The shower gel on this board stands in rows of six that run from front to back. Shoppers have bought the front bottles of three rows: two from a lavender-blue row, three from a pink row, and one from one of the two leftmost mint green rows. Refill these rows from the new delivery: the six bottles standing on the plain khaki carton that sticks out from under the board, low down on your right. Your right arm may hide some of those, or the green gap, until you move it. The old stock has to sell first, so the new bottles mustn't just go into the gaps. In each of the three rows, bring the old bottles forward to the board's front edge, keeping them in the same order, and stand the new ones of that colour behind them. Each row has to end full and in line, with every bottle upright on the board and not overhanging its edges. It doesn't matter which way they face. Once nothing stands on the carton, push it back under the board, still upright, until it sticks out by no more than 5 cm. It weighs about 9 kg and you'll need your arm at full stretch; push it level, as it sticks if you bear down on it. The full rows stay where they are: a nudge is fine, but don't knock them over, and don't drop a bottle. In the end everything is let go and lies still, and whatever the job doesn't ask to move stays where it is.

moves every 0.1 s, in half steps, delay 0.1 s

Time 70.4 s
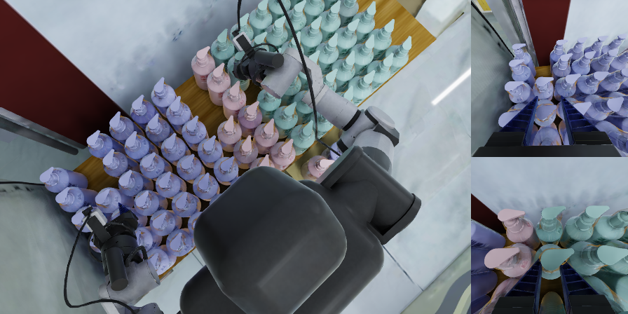C580 R503760380456573552577500564033e582703302 L410743258457564563583500556050e470712159

R497494503
R499496501
hold
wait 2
R509500490
R519502479
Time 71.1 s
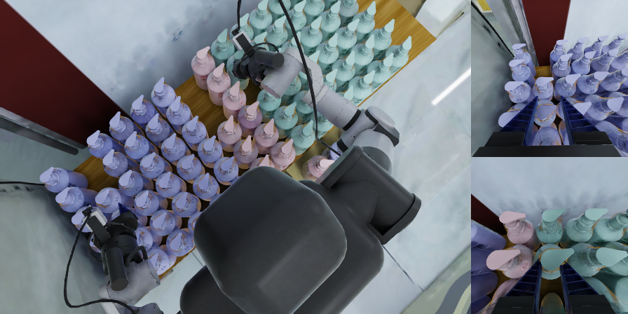C580 R503759380455572553576500565032e583703302 L410743258457564563583500556050e470712159

R535506461
R540506455
R531506466
R525504472
R524502473
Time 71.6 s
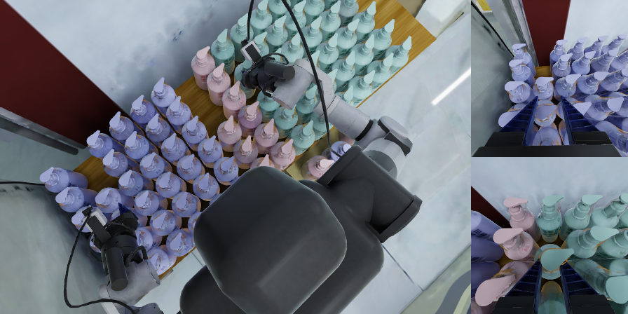C580 R510760372455572553576500565032e590703295 L410743258457564563583500556050e470712159

R523504475
R519504479
R515504484
R509504490
R508504491
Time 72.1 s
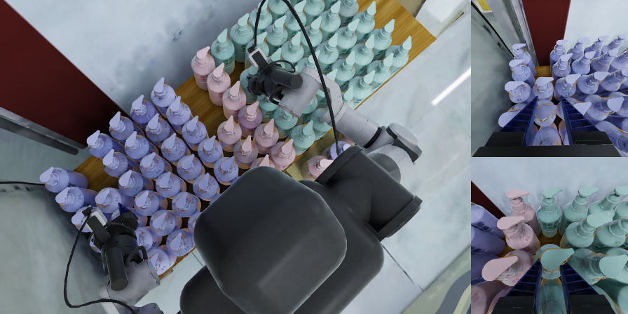C580 R514760368455572553576500565032e595702291 L410743258457564563583500556050e470712159

R509502490
R511504488
R507510493
R501514496
R501516496
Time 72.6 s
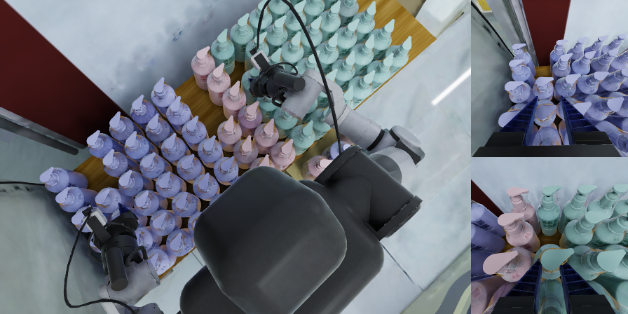C580 R515760367455572553576500565032e596702289 L410743258457564563583500556050e470712159

R502512494
R501506496
R501506496
R501506496
R501506496
R503504497
R501504499
hold
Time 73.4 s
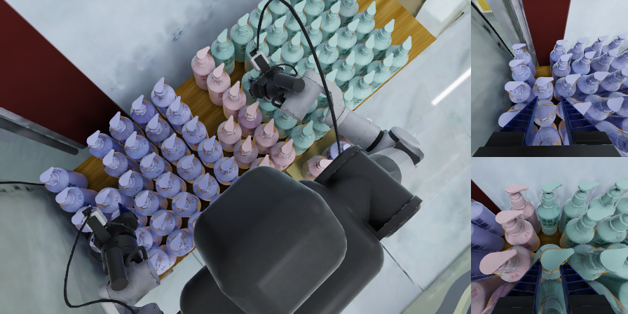C580 R516761366455572553576500565032e596702289 L410743258457564563583500556050e470712159

hold
R501502499499500499518
R501502499499500499518
R501502499500500500515
R504504498
R504504498
R503504497
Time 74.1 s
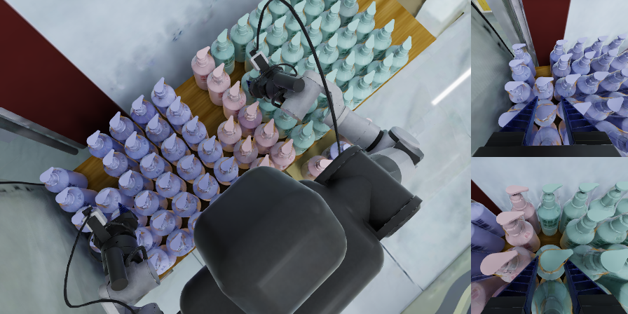C580 R515761366455572553576500565049e596702289 L410743258457564563583500556050e470712159

R503502497
R513484485
R523466475501500499500
R524438473508500491500
R523418475512500487500
R490434505512498489500
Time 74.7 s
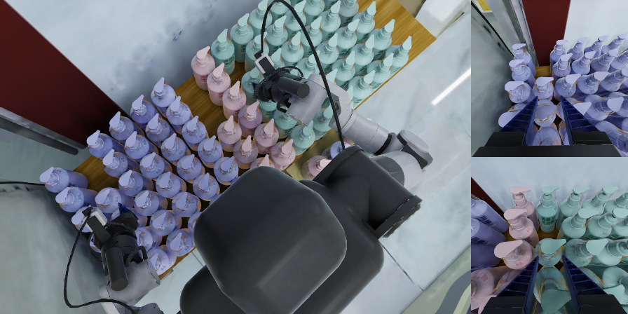C580 R520755362458573554577497564049e600700286 L410743258457564563583500556050e470712159

R468466536511498491500
R453486549507500495507
R452500554501500499507
R451506555
R451506555497500503500
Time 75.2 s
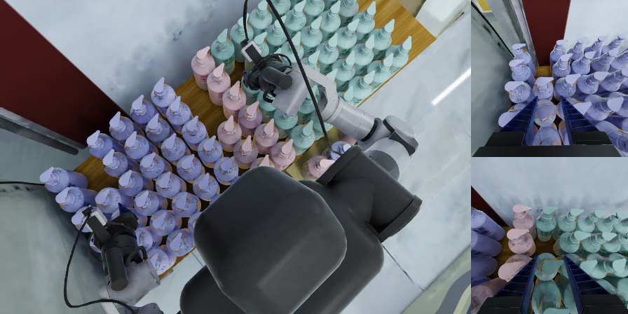C580 R512747371463571559576487564055e591701297 L410743258457564563583500556050e470712159

R453508549493500507500
R461508543493500507500
R471506536498500506500
R475504528498500506500e470504513
R479504521495500506500
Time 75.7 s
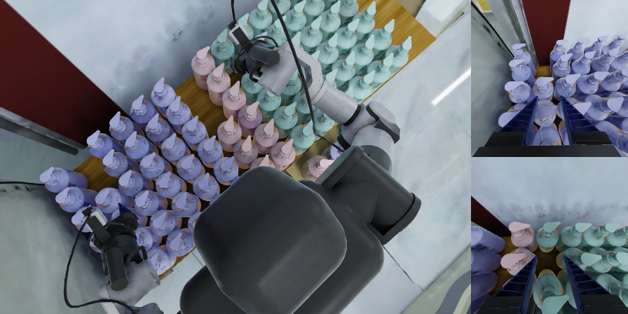C580 R502749382459572556576493565056e582701305 L410743258457564563583500556050e470712159

R483502519496502504500
R485500516497502503500
R487502512
R488502511499498504500
R488502508
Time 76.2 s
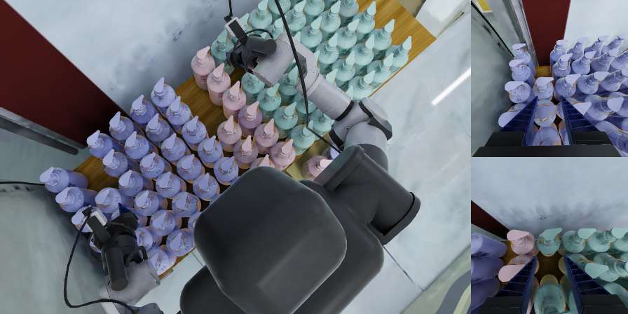C580 R499749386458572555577497564056e577701307 L410743258457564563583500556050e470712159

R492500509
R491498510499500501500
R491500508
R493498505
R496500502
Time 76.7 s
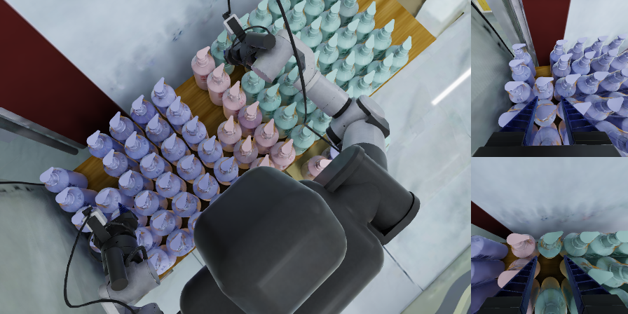C580 R497750388456572553576499565056e575701309 L410743258457564563583500556050e470712159

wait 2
R497498500
R497498500
hold
R488514511500500503500
R480530520
R479540524
R480536525
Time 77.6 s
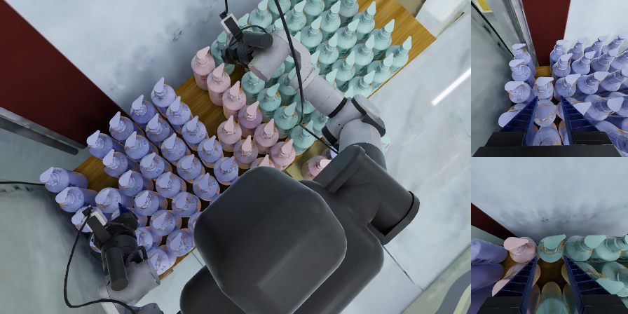C580 R494754391455572553576500565056e572701310 L410743258457564563583500556050e470712159

R486528519
R490524515
R490520515
R492518512
R494514510
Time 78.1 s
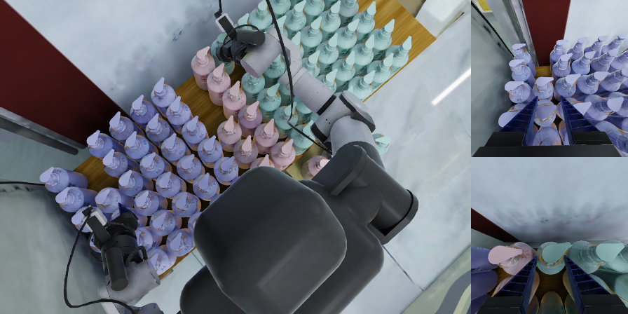C580 R490760395455572553576500565056e565701312 L410743258457564563583500556050e470712159

R495512506
R497506503500500500460
R500502500500500500460
R500500500500500500460
R500500500500500500468
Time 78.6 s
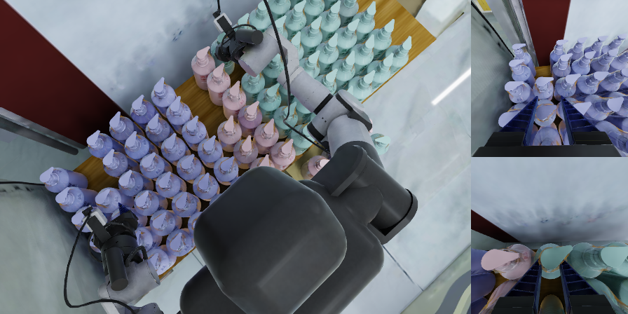C580 R489762396455572553576500565033e563701312 L410743258457564563583500556050e470712159

R500500500500500500468
R500500500500500500468
R500490500
R500480500
R500482503
R498482509
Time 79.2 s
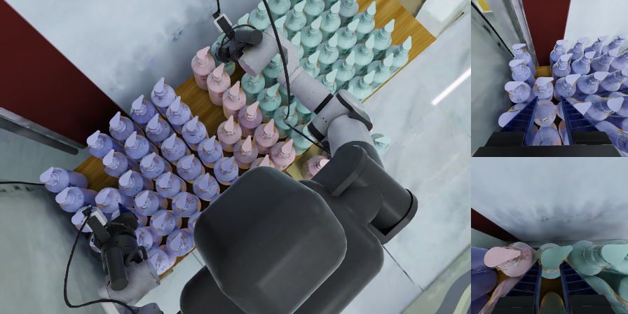C580 R490761395456573552576500565033e564700312 L410743258457564563583500556050e470712159

R498486509
R498486509
R498486509
R498486509
R498488506
R499492504
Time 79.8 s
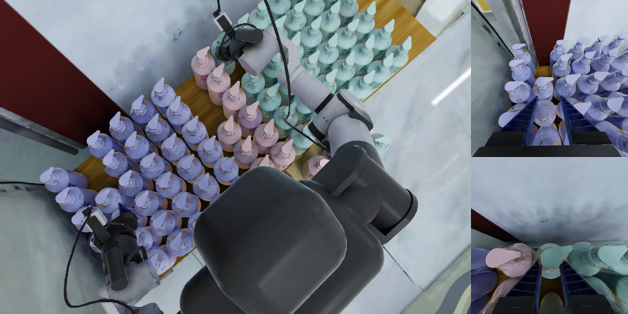C580 R490760396455572553576500565032e564700312 L410743258457564563583500556050e470712159

R500496503
hold
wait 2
R508500491
R519502479
R532504461
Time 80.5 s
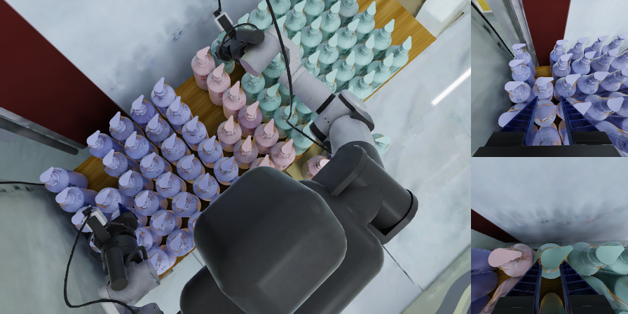C580 R490759395455571553576500565032e566701311 L410743258457564563583500556050e470712159

R538506454
R528504466
R524502473
R523500475
R523504475
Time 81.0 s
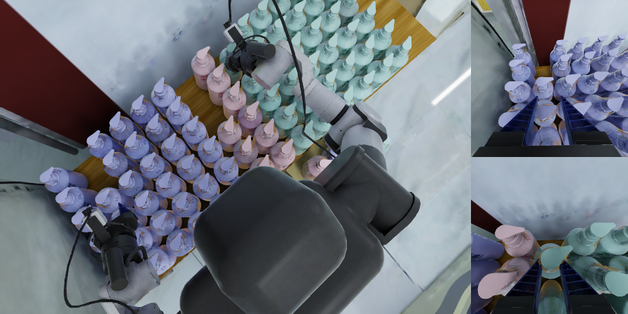C580 R498760386455571553576500565032e575703305 L410743258457564563583500556050e470712159

R517502481497502500490
R513500485
R511500488
R511504488
R512502489
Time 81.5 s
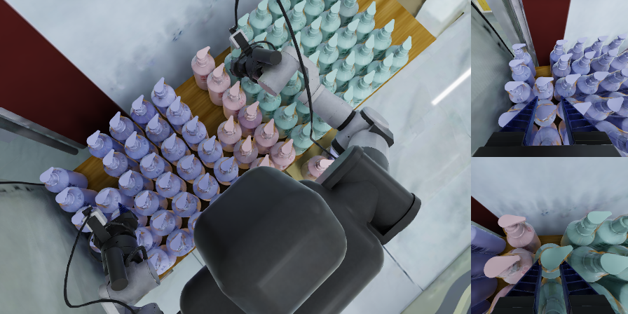C580 R501760382455572553577501564032e579704302 L410743258457564563583500556050e470712159

R507502493
R503506497
R501512499
R501514499
R501510496
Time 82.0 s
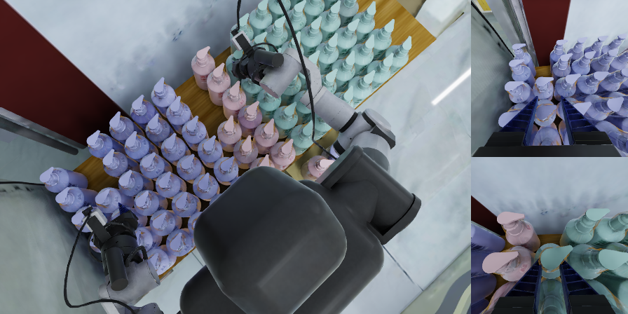C580 R502761382455572553577501564032e580704301 L410743258457564563583500556050e470712159

R498506496
R498504496
R498504496
R498504496
R500504497
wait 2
R501502499500500500519
R501502499500500500518
R501504499499500499515
R503506497
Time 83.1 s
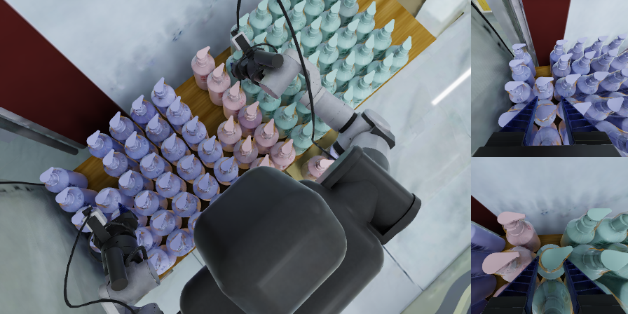C580 R502761382455571553577501564048e580705301 L410743258457565563583500556050e470712159

R503504497
R501504499
hold
R512484487
R523466475
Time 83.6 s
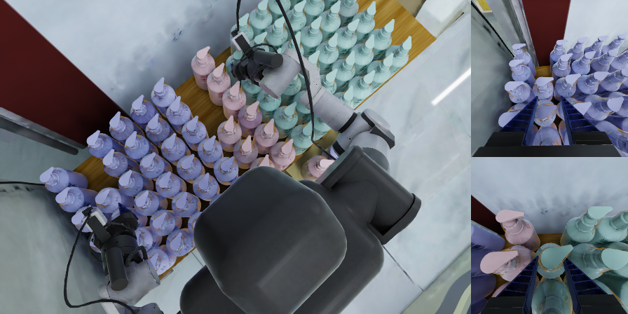C580 R502761381455572553577501564049e581704301 L410743258457565563583500556050e470712159

R530436473
R528418471
R539428481503490500500
R551450484503480500500
R559472491503482500500
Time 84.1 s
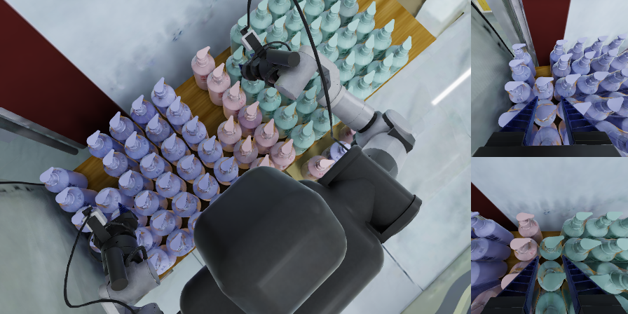C580 R510746374452572550573501568049e592699299 L410743258457565563583500556050e470712159

R549482493503486500500
R541490493501490499500
R531490495501492499500
R524492497500492500500
R518494498
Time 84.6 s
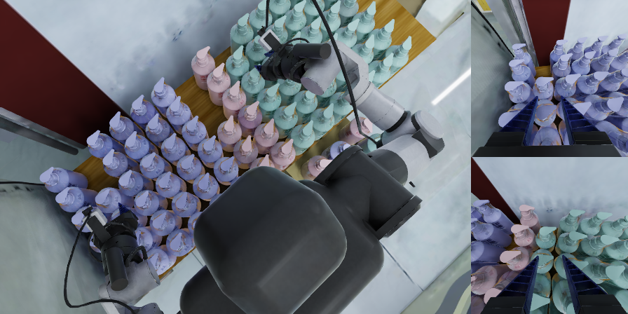C580 R520742371446572544564500577049e603691296 L410743258457565563583500556050e470712159

R518496500501496499500
R515496498
R514496499500496500500
R513496498
R516496500501498499500
